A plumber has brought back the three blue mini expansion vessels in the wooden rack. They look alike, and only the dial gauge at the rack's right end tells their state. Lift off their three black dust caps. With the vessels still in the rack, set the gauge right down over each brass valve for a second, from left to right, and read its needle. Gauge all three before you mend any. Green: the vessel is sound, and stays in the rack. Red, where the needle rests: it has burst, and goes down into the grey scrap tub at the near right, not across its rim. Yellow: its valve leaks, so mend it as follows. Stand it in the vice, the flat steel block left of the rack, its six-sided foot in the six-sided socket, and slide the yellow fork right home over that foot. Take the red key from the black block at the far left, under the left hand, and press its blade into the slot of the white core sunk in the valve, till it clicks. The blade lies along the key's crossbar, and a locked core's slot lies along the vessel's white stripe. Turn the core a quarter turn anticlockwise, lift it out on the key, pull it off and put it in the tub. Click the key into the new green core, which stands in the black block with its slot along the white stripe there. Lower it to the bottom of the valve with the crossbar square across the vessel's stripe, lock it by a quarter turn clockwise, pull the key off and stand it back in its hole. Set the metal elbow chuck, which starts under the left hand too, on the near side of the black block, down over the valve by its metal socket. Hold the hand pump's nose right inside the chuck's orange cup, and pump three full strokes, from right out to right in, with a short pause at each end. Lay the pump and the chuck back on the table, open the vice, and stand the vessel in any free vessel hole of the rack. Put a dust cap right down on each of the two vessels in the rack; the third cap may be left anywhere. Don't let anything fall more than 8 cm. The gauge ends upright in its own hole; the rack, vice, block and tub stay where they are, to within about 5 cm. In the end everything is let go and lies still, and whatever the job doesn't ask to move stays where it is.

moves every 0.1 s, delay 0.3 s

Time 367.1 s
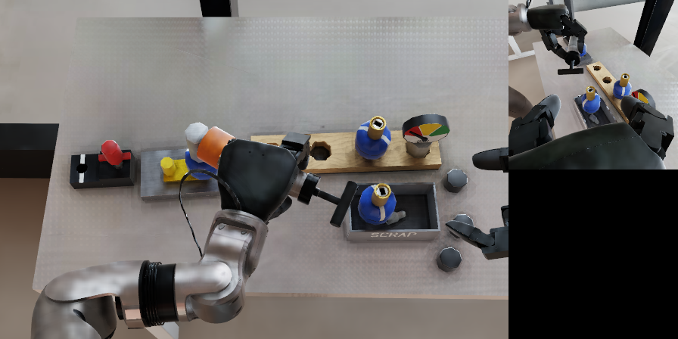C567 R552670317418541540544500590073e563662244 L502685326533590529539459582034e448661284

L508503487491490505490
L503504486489485505490
L496506487490485505490
L489502495497485504490
L487502498500491503490
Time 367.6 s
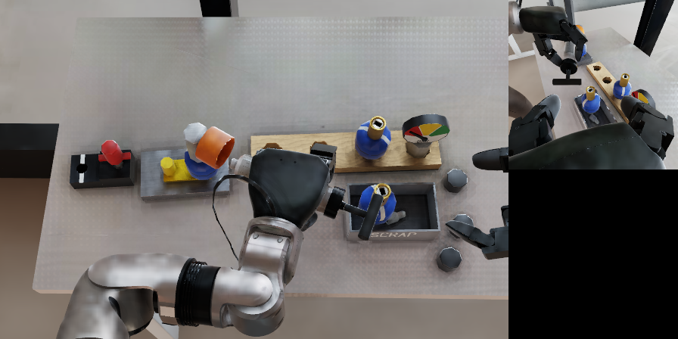C567 R552670317418541540544500590073e563662244 L509685321527594519536472589034e458661287

L486505497500494501490
L477510498500495500490
L471514497500496499490e478517473
L472513497501497499490e479517470
L473511499505497498490
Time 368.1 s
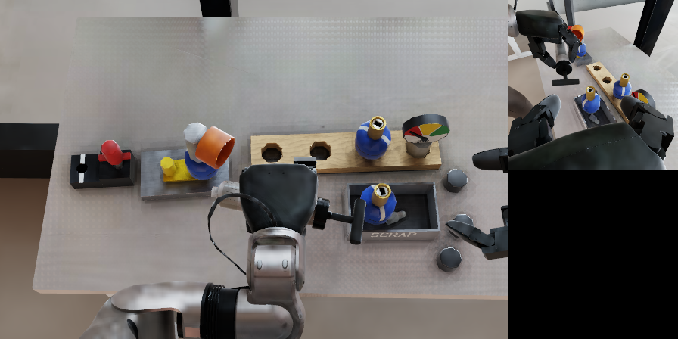C567 R552670317418541540544500590073e563662244 L503688318519597516520480596034e461667280

L472510501508497497490
L469515499508496496490
L482509499506499496490
L483508499509499495490
L478511499513498495490
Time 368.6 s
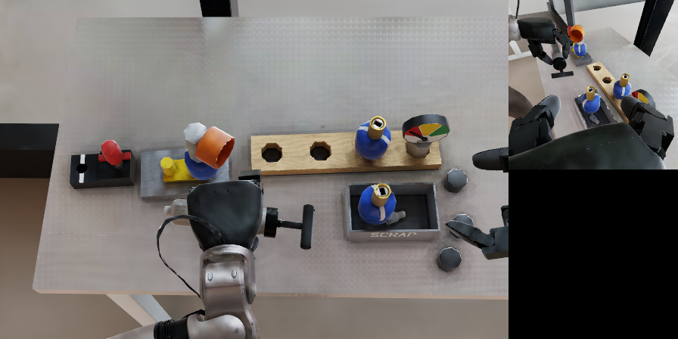C567 R552670317418541540544500590073e563662244 L487696318518596522511476597034e451673267

L476514497512497495490
L479512500512497494490
L482511500511498494490
L487511499508499495490
L494512500504500496490
